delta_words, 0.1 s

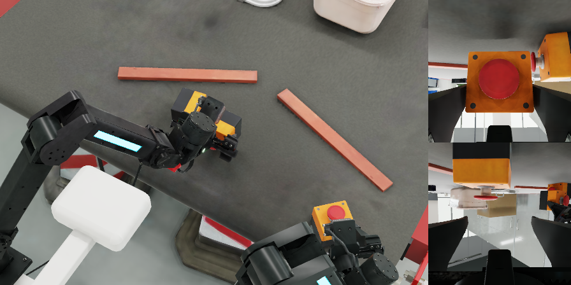R 248 1247 673, -9 30 95, -99 3 -10, 83. L 9 1265 947, 45 54 72, -84 -2 54, 77. Camera 1350, 0 81 58, 100 0 0

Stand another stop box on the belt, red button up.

R right 0 open 1 L left 1 down 2 near 3 tipnear 5 ccw 3 tipright 1 close 19
